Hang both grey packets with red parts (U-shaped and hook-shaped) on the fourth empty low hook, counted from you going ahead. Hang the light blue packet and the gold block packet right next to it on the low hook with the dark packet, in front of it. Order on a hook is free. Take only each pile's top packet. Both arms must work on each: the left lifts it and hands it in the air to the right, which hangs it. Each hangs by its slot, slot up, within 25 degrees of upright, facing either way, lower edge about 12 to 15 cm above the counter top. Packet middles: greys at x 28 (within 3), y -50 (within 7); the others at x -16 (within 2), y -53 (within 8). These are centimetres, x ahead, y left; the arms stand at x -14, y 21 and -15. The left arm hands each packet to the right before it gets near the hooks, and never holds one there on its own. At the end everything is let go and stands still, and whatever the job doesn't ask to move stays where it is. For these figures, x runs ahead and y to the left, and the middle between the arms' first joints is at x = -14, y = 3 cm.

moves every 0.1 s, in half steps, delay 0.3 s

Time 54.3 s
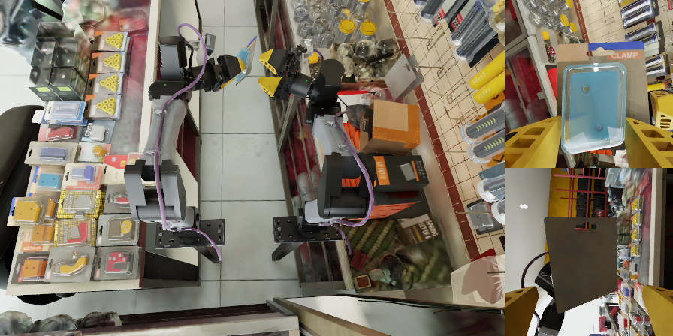C569 R507670383409498541501600507092 L496673383586528543541412477053

L549502474499514502490
L552502469499516502490
L548500471500516500490
L546500471500514500490
L543498472500514500490
L540496472502512501490
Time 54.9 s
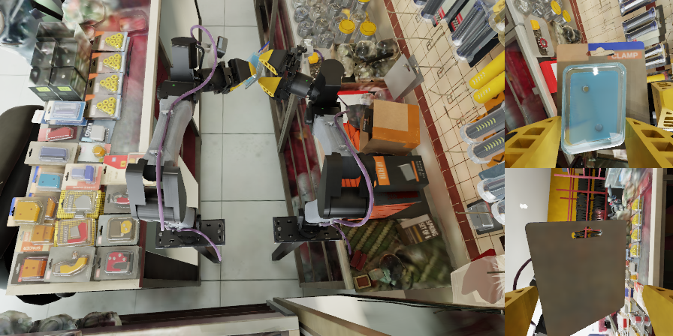C569 R507670383409498541501600508092 L505673379589529535539411474053

L523494482502508501490
L510494490
R500498500504498505500 L497494498499502494490
R500498500505498511500 L493494500495502486490
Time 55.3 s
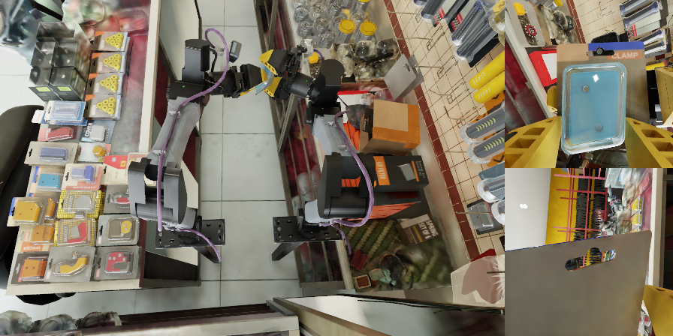C569 R507670383409498541501600508092 L512674375591529528537411472053

R500498500507498515500 L490496500492502480490
R499500502507496517500 L488500499488504476490
R499496502509496519500 L484496501486504475490
R499490502510496520500 L484492501486504472490
